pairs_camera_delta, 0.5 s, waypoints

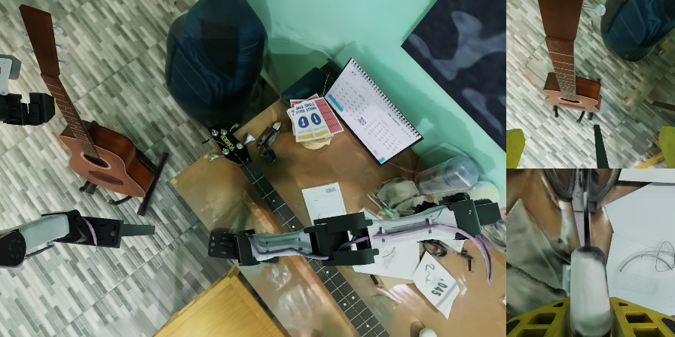R 423 150 936, 8 25 97, -46 87 -19, 24. L -493 -146 782, 7 -29 95, 99 11 -4, 94. Camera 1044, 0 -17 -99

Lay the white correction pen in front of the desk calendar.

R: position x=-132 y=-147 z=+41 rotation rx=+3.6 ry=+8.8 rz=+13.2 grip=-7 | L: position x=+0 y=+0 z=+0
